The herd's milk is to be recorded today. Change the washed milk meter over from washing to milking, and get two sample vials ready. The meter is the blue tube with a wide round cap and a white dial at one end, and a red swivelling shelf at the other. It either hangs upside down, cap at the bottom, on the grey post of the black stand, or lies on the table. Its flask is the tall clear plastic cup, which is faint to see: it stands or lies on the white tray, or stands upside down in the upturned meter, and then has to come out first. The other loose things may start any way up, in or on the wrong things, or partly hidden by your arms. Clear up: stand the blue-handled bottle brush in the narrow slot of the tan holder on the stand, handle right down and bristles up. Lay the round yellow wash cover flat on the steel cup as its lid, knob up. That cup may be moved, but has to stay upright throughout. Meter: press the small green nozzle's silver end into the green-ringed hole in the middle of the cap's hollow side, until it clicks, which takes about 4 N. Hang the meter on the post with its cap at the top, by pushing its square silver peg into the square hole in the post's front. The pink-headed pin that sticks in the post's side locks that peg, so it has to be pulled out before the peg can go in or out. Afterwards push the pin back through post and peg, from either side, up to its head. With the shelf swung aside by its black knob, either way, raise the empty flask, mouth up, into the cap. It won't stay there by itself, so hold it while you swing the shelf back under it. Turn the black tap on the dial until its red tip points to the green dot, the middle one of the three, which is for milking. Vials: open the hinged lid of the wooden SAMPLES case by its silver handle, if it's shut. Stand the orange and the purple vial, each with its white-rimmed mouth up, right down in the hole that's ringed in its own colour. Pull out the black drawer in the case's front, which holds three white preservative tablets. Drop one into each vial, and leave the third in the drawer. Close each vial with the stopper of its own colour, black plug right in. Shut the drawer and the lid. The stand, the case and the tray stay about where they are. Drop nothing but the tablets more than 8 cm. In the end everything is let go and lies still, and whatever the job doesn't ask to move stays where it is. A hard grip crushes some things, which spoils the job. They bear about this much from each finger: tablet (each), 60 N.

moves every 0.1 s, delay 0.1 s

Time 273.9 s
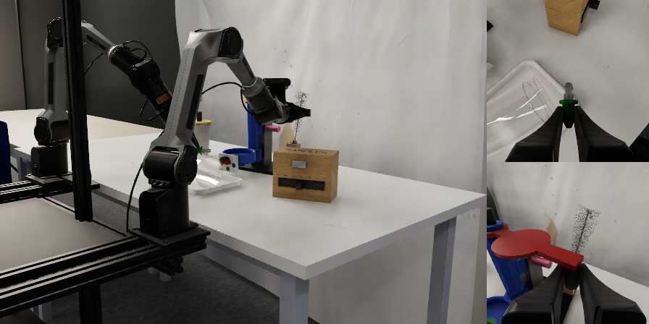C512 R532539613530513594595499470017 L469558569554584499500498400014

L470491532493485505490
L469492532492483505490
L475494525493486504490
L476496523492485504490
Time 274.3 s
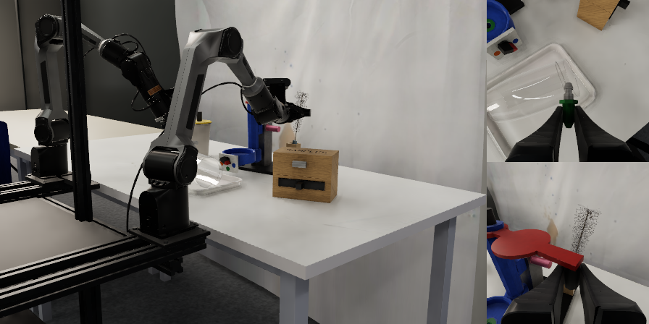C512 R532539613530513594595499470017 L460555579550587501517491402014

L476496523491483505490
L476496523489481506490
L477496521488480506490
L479497516487480506490
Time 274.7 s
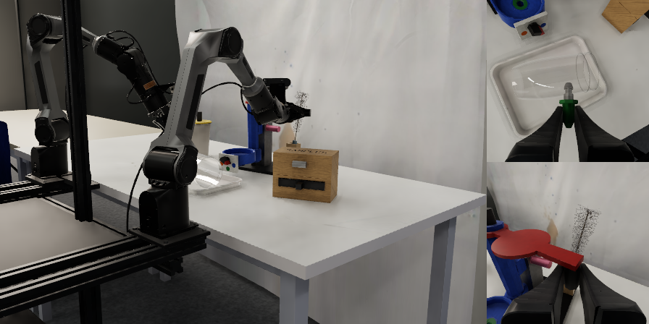C512 R532539613530513594595499470017 L453553587546589502536483408014

L482498513486480506490
L485498510485481506490
L487498508485481505490
L490497506485482505490
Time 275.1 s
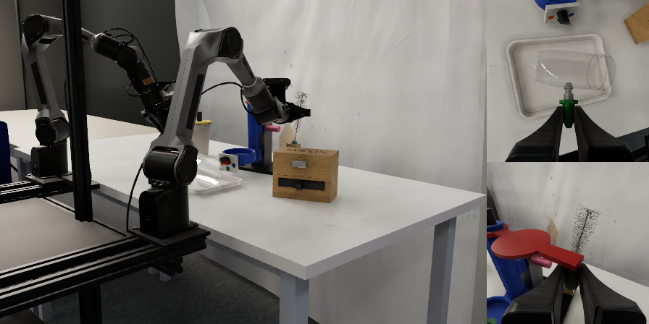C512 R532539613530513594595499470017 L449552592541591498557473422014

L493496504484482505490
L497495503484482504490
L501493501484482504490
L504493501484483503490
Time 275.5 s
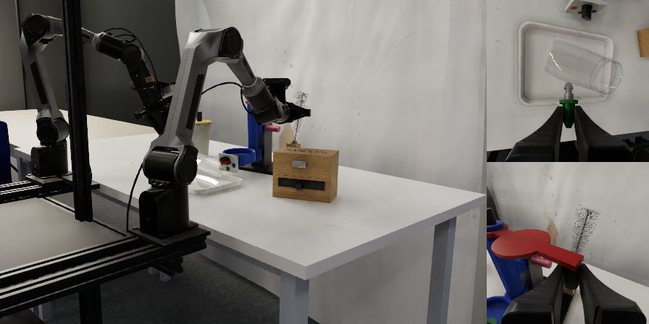C512 R532539613530513594595499470017 L447552594537593491573465441014

L506494500483483504490
L508496500483483504490
L510496499483483504490
L513496500482484504490
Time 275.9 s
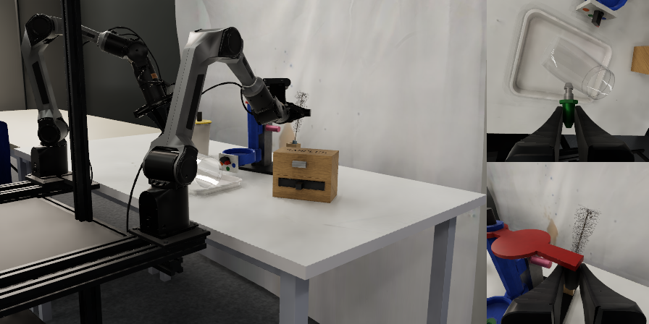C512 R532539613530513594595499470017 L449550595537591482584459463014

L515495500482484504490
L517495501482484503490
L518495502482484503490
L521495503482484503490
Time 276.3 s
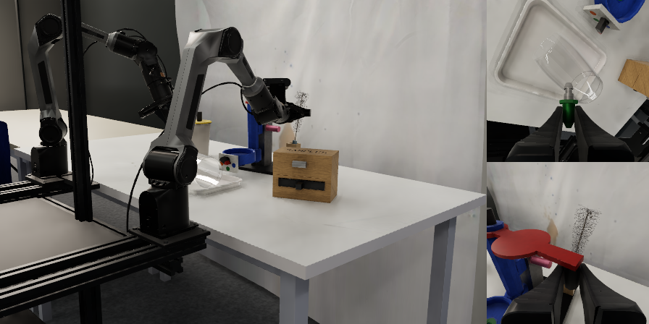C512 R532539613530513594595499470017 L454549596538588472590458488014

L523495504482484503490
R496502497 L525495505481484503490
R492503494 L526495507481484502490
R484504488500499501490 L527496509481484502490
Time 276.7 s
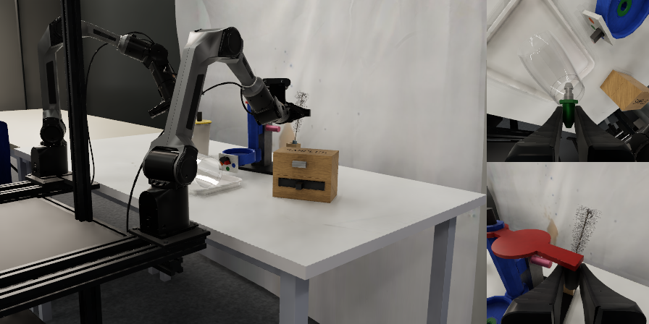C512 R532539613530513594595499470017 L462548599542583464591460514014

R477505484499498501490 L528497510481485502490
R471505483 L530498513481485502490
R468505484500497501490 L531498515481485501490
R466505487500497501490 L533499517481484501490
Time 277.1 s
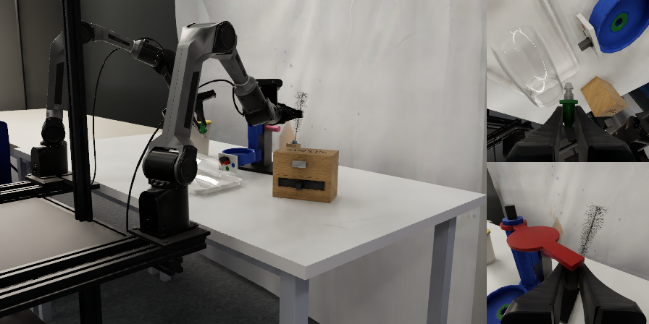C512 R525539608528513595596499472017 L472549604548577457586467538014

R465505489499496500490 L533500519482484501490
R464504493499496500490 L533502521482485501490
R464504495500496501490 L533504523482485500490
R474504497 L523502515486490500490
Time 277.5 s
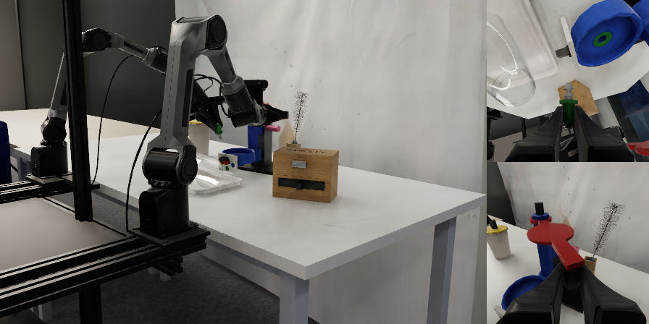C512 R512540604524513596597499476017 L485551613557568454576478561014

R473504500500497501490 L522503515487491500490
R471503502 L525505519486490499490
R475503502499498500490 L521504516488491499490
R471503505499497500490 L518507515489492499490
